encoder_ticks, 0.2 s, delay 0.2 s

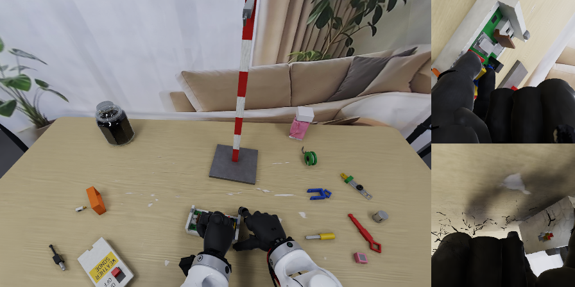R joints -113 -81 78 -100 -79 -6 6, 365 -94 10, 14 70 -70, -98 20 0, 72, tips -17 -95 213, 1 -189 207, -4 -128 129, 4 -129 100, 23 -132 101. L joints 77 -67 -16 -98 124 29 -47, 360 3 44, 30 19 -93, 93 -28 24, 10, tips -6 151 189, 1 159 179, -21 139 96, -6 135 87, 10 128 81. Camera 161 -12 621, 68 1 -74, 0 -100 -1
767,1122,2939,911,1149,1984,2111,72,-17,-95,213,1,-189,207,-4,-128,129,4,-129,100,23,-132,101,2923,1285,1870,929,3462,2375,1515,10,-6,151,189,1,159,179,-21,139,96,-6,135,87,10,128,81

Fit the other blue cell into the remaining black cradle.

767,1122,2939,911,1149,1984,2111,28,-17,-95,213,1,-189,207,-4,-128,129,4,-129,100,23,-132,101,2927,1284,1867,943,3445,2391,1541,0,-6,152,189,1,159,179,-21,139,96,-6,135,87,10,128,81
